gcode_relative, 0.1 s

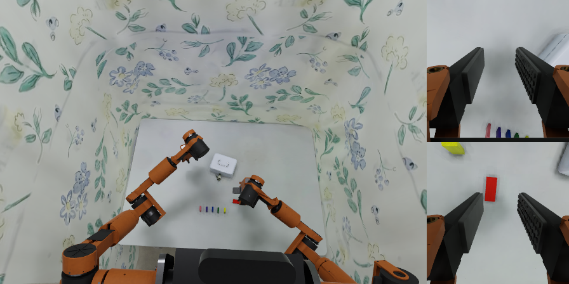R 379 -51 97, 10 10 -99, 99 0 10, 36. L 533 184 133, 12 5 -99, 36 -93 0, 34. Camera 38 51 1327, 45 3 -89, 6 -100 0

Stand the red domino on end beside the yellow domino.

T1 G91 G1 X0.8 Y-0.4 Z-1.0 A5.7 B4.7 C0.3 S38.0
T2 G91 G1 X0.0 Y0.0 Z0.0 A0.0 B0.0 C0.0 S34.9
